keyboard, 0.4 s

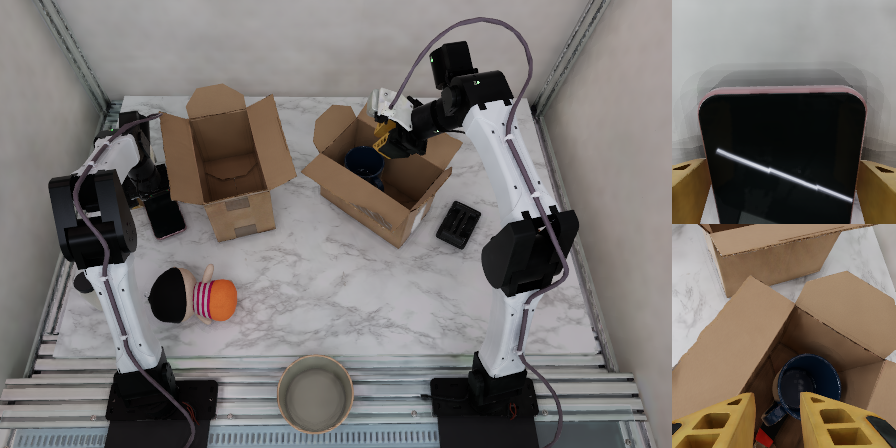R 100 703 577, -69 70 18, 9 -16 98, 22. L -394 960 605, -6 99 13, 91 0 42, 72. Camera 973, 2 87 49, 100 -3 0

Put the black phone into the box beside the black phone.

L> x40
